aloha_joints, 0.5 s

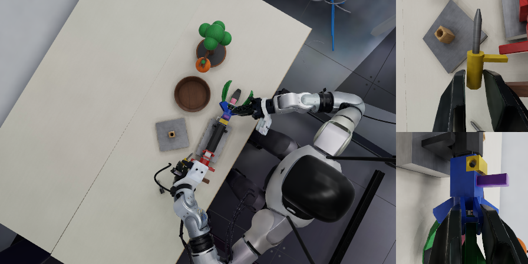R joints 8 -51 11 -38 -35 -3 27, 241 -93 86, 68 59 -44, 49 8 87, 16. L joints -47 87 -41 -23 -27 22 -42, 293 154 109, 39 -45 -80, -91 -4 -42, 13. Camera 293 65 1083, 2 -3 -100, -83 -56 0
[-0.822, 1.519, -0.710, -0.393, -0.472, 0.385, -0.741, 0.17, 0.140, -0.883, 0.188, -0.659, -0.602, -0.058, 0.469, 0.20]

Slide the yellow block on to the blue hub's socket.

[-0.999, 1.257, -0.819, -0.199, -0.183, 0.049, -0.848, 0.00, 0.140, -0.883, 0.188, -0.659, -0.602, -0.058, 0.469, 0.02]
